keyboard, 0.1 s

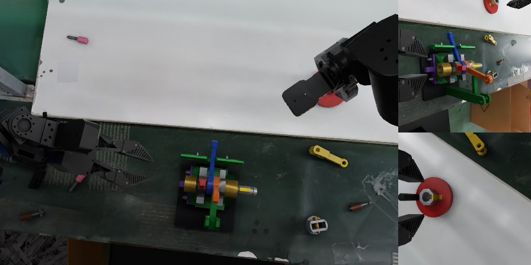R 285 801 266, 21 97 14, -54 0 84, 52. L -109 759 74, 70 70 -14, -20 0 -98, 28. Camera 893, 0 98 19, 100 0 0

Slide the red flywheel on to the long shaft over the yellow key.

-
